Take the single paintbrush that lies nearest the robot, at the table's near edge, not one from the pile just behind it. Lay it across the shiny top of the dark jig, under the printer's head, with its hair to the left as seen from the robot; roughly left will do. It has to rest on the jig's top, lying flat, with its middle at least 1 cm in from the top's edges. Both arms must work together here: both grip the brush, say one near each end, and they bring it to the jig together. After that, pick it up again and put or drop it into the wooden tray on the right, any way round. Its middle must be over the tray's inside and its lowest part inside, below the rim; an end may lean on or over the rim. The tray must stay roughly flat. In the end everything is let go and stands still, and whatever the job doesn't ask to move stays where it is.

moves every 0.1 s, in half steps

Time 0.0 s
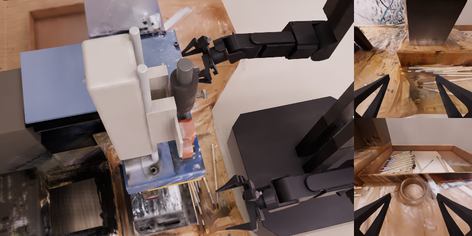C565 R505735407409536480479500598099e621732442 L529737294409537481479500598099e649733309

R503500495503498503500 L500500502498504498500
R506498491507496504500 L501502506498510498500
R518500475517488508493 L503498505495520495495
R527498461522484511493 L504496501490528490495
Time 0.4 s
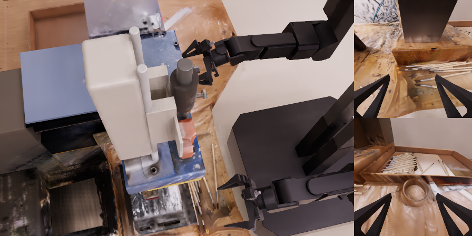C565 R506735404408533479475492596094e621732443 L530738296410541489489501599096e649731305

R538496447530478514487 L503490503484540486490
R542488437535474520491 L499484512484550486493
R547488430537470520486 L500482508481552486488
R547488430539470520491 L501488506481552484492
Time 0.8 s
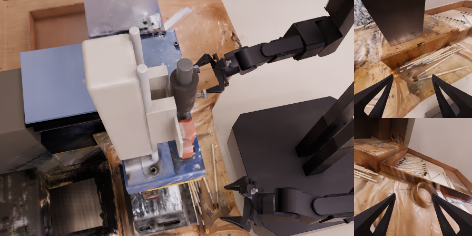C565 R514733391408527471462463585076e623731446 L530735299415551517525510596081e647725285

R547488430539470520485 L502494509483552484488
R546488428536470522490 L503504505481550482493
R548488428538470522486 L505508503482552480488
R548490428539470520491 L502504502484550480492
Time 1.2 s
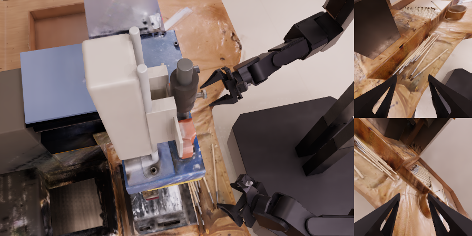C565 R522732377412523459455435561057e620730450 L532733303434563541562515577065e637714268

R546486428536470522486 L500506498482550478489
R540484429536470524492 L502508502482550478493
R528486428536470524490 L496514499482548480490
R521490429536472524494 L494520501484550478494
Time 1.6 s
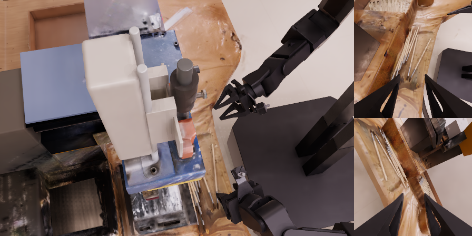C565 R530732362418523447457415531042e613730451 L532732307461575553588514545051e621703258

R511498431532474521493 L488528499485548476492
R506512432531476519500 L482532496484544478495
R498520444529482516500 L484532501488536481494
R495528454525484509500 L483530513494530482500
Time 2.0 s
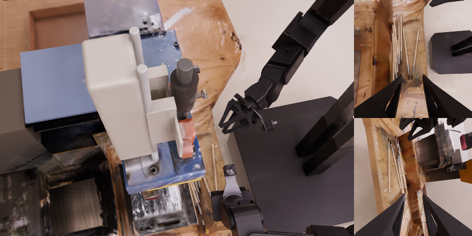C565 R532732350424524439465406507037e602730448 L530736305488585552599506514042e603693256

R496522469517490508500 L490524516497520487500e438470511
R494514482513494507500 L492518510498512489500e458472505
R496514491508498502500 L500512500497506493500
R495508497 L498510500
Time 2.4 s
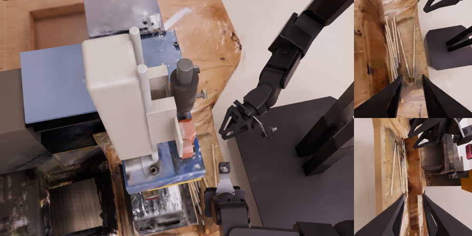C565 R532734346426525438468405499037e598729447 L529738307496586551600502505041e595689258

R494506499 L503508507
R496504499 L503508507
R496504499 L503508507
R496504499 L503508507
R496504499 L503506507
R496502499 L501504506
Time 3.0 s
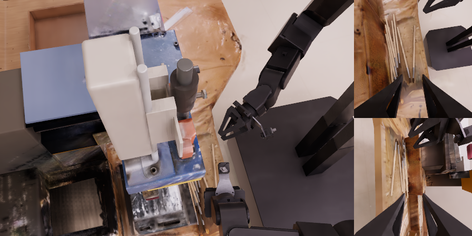C565 R532734346426526438468405499037e598729447 L529738307496586551600501506041e595689258

L501502504
hold
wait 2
R502502502 L503512505494502499492
L504524509488502499492
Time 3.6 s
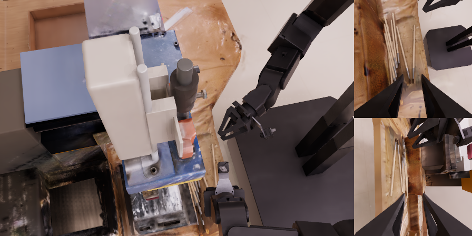C565 R532735346426526438468405498037e597729447 L528740307496587549600501506035e595690258

R503506503 L508544522482504500482
R505510505 L512558531478506499487e488510516
R507514508 L513554533488506499491e489506512
R508518510500502498500 L512540519492508500500
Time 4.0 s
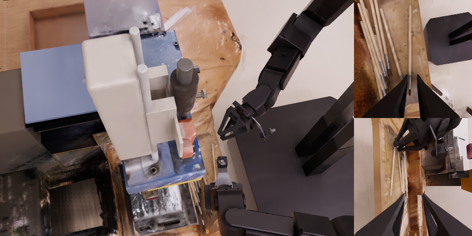C565 R531734346425525439469405499037e598729447 L530751310499593537600500504018e593692261

R510520510 L501520506
R512524511 L501516506
R510518508 L501514504
R509514506 L502512500e495486493
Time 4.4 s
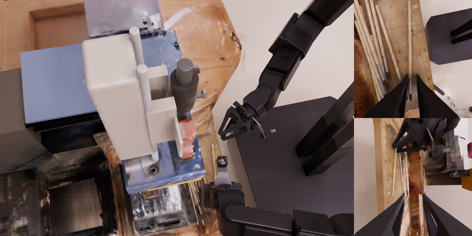C565 R532736347425525439469405500037e599730447 L530754312497593537600502503018e593693262

R509512506 L502512500e492482490
R509512506 L510514492
R509512506 L510512492
R507512506 L510512492
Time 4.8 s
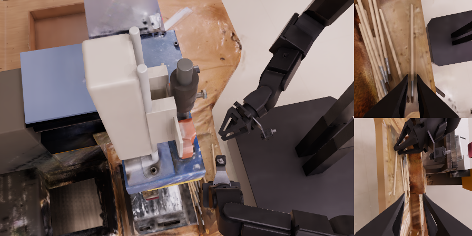C565 R532736347425525439469405500037e599730447 L529754312497592538600502503018e591691261

R505508505 L510512492
R501504506 L510512492
R501502504 L510512492
L510512492
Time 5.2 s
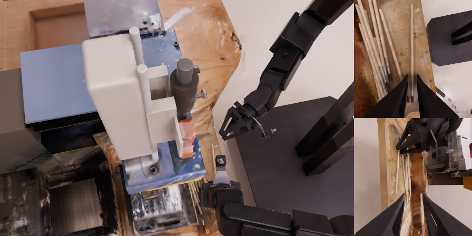C565 R533738348425526439468405499037e600729448 L529754312497592538600502503018e591691261

L510512492
L510512492
L510512492
L510512492498500498493
L510512492498500498493
L508510491497498497492
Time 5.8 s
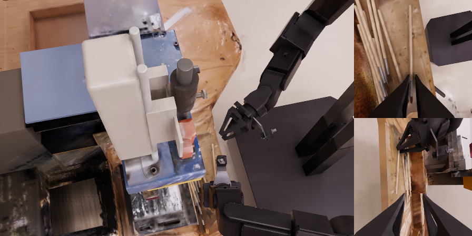C565 R533738348425526439468405499037e600729448 L529754312498592539600501502010e591690261

L506510491
L506510491496498499492e496484491
L508510491e497480487
L512502490
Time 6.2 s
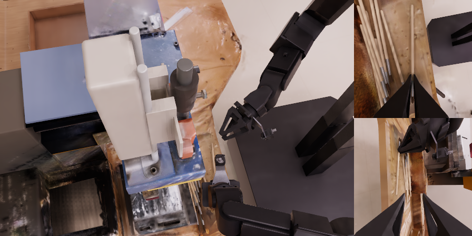C565 R533738348425526439468405499037e600729448 L529754313497592538600502504004e590688260

L512490492
L508470493
L502448492
R493502494 L492436490
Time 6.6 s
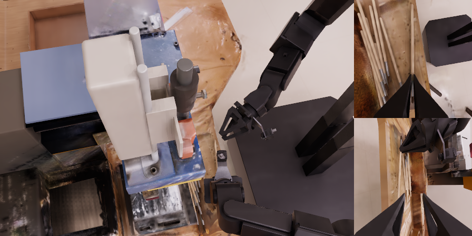C565 R533738348425526439468405499037e599730448 L530749315500592538600499504004e589686259

R486504489 L490432490
R472508478 L498450491
R457512470 L500466490
R460506469 L502482488
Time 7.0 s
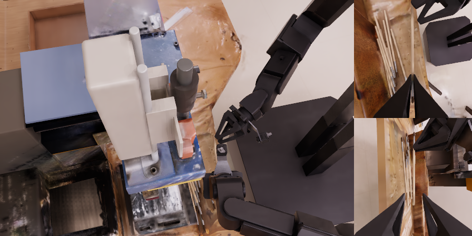C565 R529740345425526439468405498037e597730445 L529741315499593538600500503004e588681258

R469502475 L501488486
R483504486 L501492486e502482488
R490500490 L501492486
R493496492 L502490482
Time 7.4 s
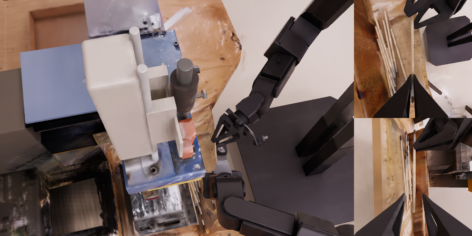C565 R527741343425527439468405498037e595730443 L529741315499593538600500503004e588680257

R491496492 L501490486
R491496492 L500494490
R493496492 L499496496
R495496495 L498496498
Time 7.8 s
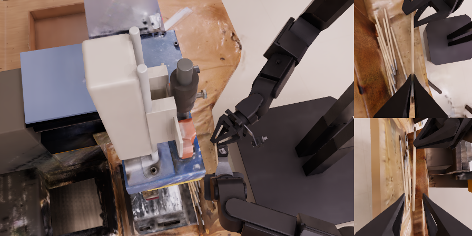C565 R527740343425526439468405498037e595730442 L529740314498593537600500503004e588679256

R497498497
hold
hold
hold
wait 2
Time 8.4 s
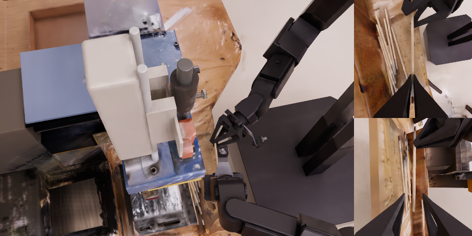C565 R526740342425526439468405498037e594730442 L529740314498593537600501503004e589679256

R500498500500502500462
R500496500500502500462
R500494498500500500477
R500494500
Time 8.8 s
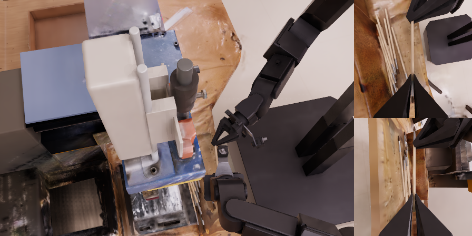C565 R526740342425526439468405499004e594730442 L529740313498593537600501503004e589679256

R501480496500500502500 L502490498
R501470494499498504500 L503480495502498500497
R501442486501494506496 L507452487503496505497
R502420480500492508496 L512434480503492507497
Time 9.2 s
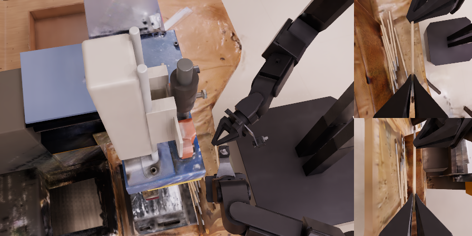C565 R526734340426526438469405497004e591729440 L530734312496592538600502507004e591676253

R500390473499490512496 L510406471502492511497
R498376469499490512496 L509392467502492511497
R485368464499490514496 L497384465499492512497
R477368462497490514496 L487384463499492512497
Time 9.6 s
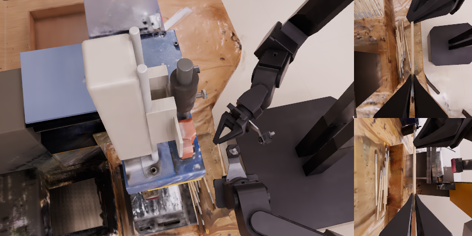C565 R524713332430523432475403493004e580726434 L530713305487591538599508515004e597665245

R467376462500490510496 L475390464502494511497
R461382463500492510496 L464392466502494509497
R449398463498494510496 L448410464501494506497
R438420462499496506496 L438430464501494504497
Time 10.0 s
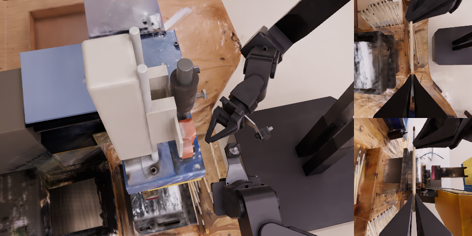C565 R516691324433518428482402492004e564718424 L524692297480590538597514518004e597653244

R420458465 L422462465502494500497
R404478471502502500496 L406482470
R400504479 L403502477
R404514482 L404512480503496497497e417482554
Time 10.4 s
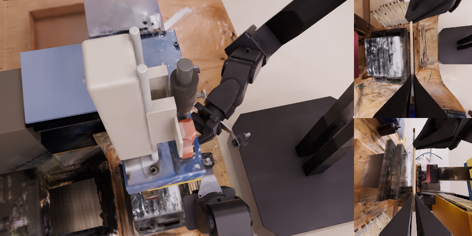C565 R500686317435518426483402491004e553709418 L508687290478590538597516519004e586649249

R419520487 L421518485503496497497e430488553
R435520490 L435518490501494496497
R453520498e481480502 L456518497503496497497
R467520503e484484507 L469516504505496497497
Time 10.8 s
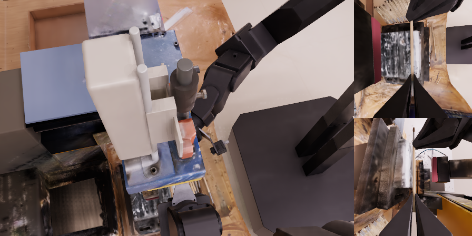C565 R490688314434518427482402492004e549705416 L498690287478590537597515520004e577647256

R481512504 L483514503
R488510508 L487510512
R492512509 L494510511
R494510509 L496510511e492494509
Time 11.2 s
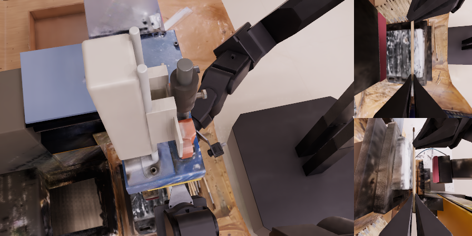C565 R489689314434518427482402492004e548704416 L497690286478590537597515521004e575648258

R494510509 L496510511e492494507
R496506507 L498508508
R497504505 L497504505
R497504505 L496504507
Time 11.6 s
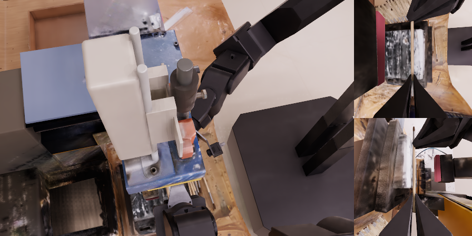C565 R488690314434519428482402491004e548704416 L496691287478590538597514521004e575647258

R499504506 L498502508
R499504504 L499502506
R499504504 L499504506
L499502506
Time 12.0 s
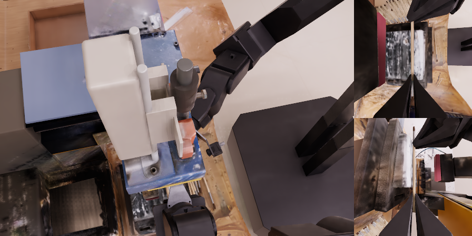C565 R488690314434519428482402492004e548704416 L496691287479590538597514521004e575647258

L499502504
hold
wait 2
R502500498500500500519 L500500502500500500517
R502500498500500500519 L502500502500500500517
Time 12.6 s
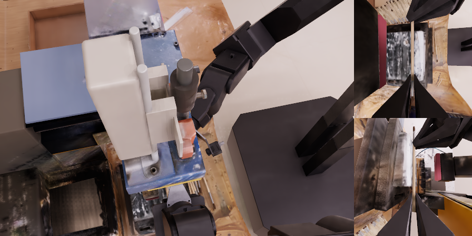C565 R488690315433518428482402492013e548704417 L496691287478590538597514522012e575647258

R507500504500500500515 L504494499500502500515
R510498508 L508490493
R521496517 L512476484498500500505
R530490523 L520464476498498500505e521456480
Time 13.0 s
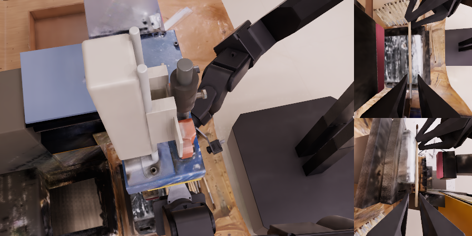C565 R489691317433520429482402490021e548704418 L497690289481590540597512520021e574646259

R529488518 L537458459
R524486513 L556460440495496503500
R515486505 L571474435
R508488502 L575478444
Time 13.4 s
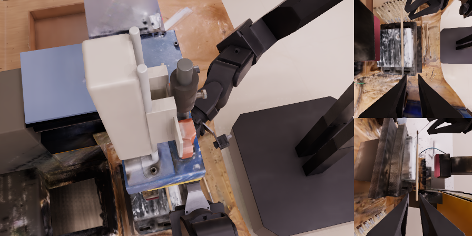C565 R493690319433520428483402490021e550706421 L506684282480590539597512520023e583639251

R504492501 L559478461
R504492501 L542480468
R504494501 L522486482
R504494501 L513490486
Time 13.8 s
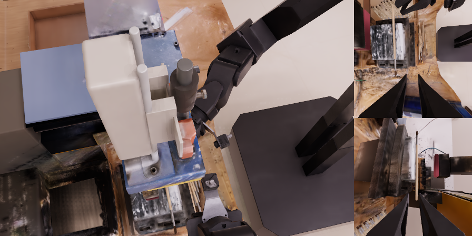C565 R493690319433519428482402490021e550706421 L512682279480590539597513519023e590637247

R502494500 L509492486
R502496498 L509492486
R502496498 L508492483
L508492483
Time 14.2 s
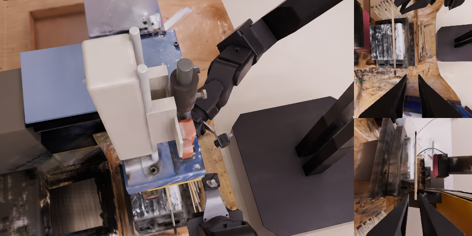C565 R493690320433519428482402491021e550707421 L513682278480590538597513520023e590637247

L505492487
L503494495
L500496500
hold
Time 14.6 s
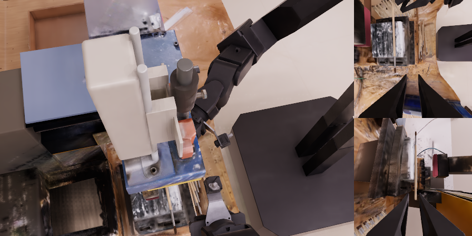C565 R493690320433519428482402491021e550707421 L513681277480590538597513520023e591637246

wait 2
R495498495
R490496492
R477500483
R465502472
R467504473
R474508480
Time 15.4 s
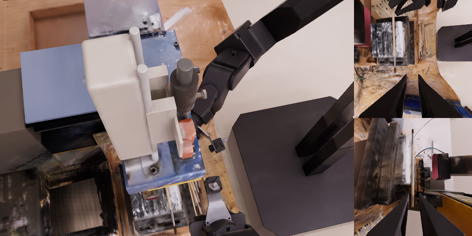C565 R489689316434518428482402492021e549705418 L513681277480590538597513520023e591637246

R481510492
R487508495
R491502496
R491500496
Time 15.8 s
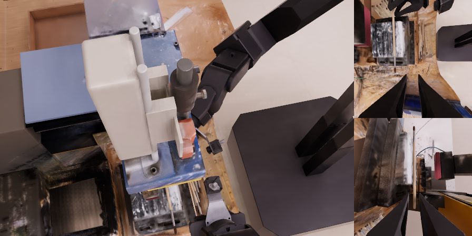C565 R488690316433519428481402492021e548704417 L513681277480590538597513520023e591637246

R491500496
R495500495
R499504496
R500504498
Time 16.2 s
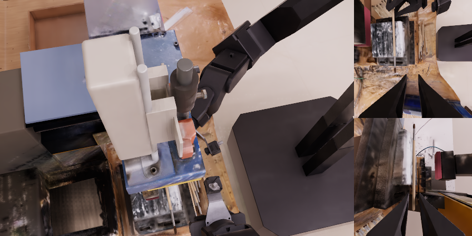C565 R487690315433519428482402491021e548703417 L513681277480590538597513520023e591637246

hold
hold
hold
R500500500500500502478
R500500500500500502478
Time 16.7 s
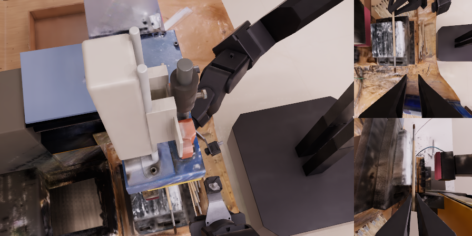C565 R487690315433519428482402491009e548703417 L513681277480590538597513520023e591637246

R500502502500500500490
R500500502
R501496504
R505494505
R513486517
R520482529e502502531
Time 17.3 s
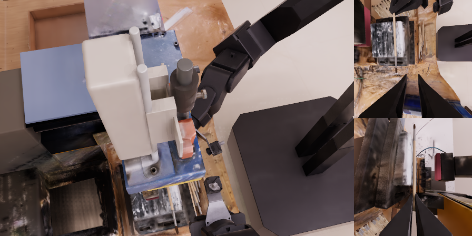C565 R489689316433519428482402491004e548704418 L513681277480590538597513520023e591637246

R529478557e506510557
R532484582
R536494602497498495496
R530494617496500489496
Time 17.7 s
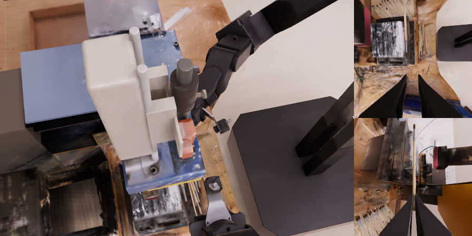C565 R493690328435522427479403489004e550706429 L513681277480590538597513520024e591637246

R513492632497504483496
R504498634497504475496
R488508632496510469496
R476518634498516463496
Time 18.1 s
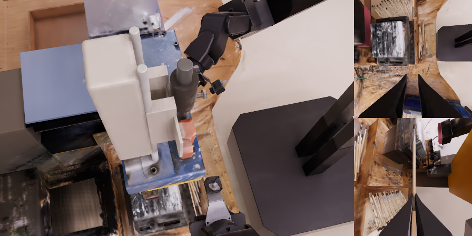C565 R494693356440538430456411489004e556708446 L513681277480590538597513520024e591637246

R463532627496524460496
R448542622497532458496
R436566617498538453496
R427572613497544454496
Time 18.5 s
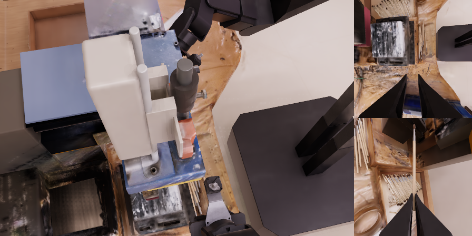C565 R483701380439555443431427503004e559709450 L513681277480590538597513520024e591637246

R429576602493546456496
R432574588491546457496e498502491
R431574573486548462496e495500487
R427574573487552467496
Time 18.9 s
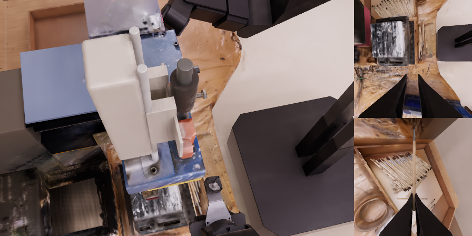C565 R471713395440568458420446527004e559710449 L513681277480590538597513520024e591637246

R433580564484554470496
R436582552482552472496
R443584547481548473496
R443580547483548476496
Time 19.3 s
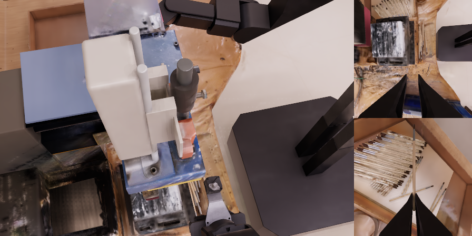C565 R456730409439576475432467565004e556709443 L513681277480590538597513520024e591637246

R457582538486538481496
R469584528489532483496
R483578521493524486496
R492566510494514491496
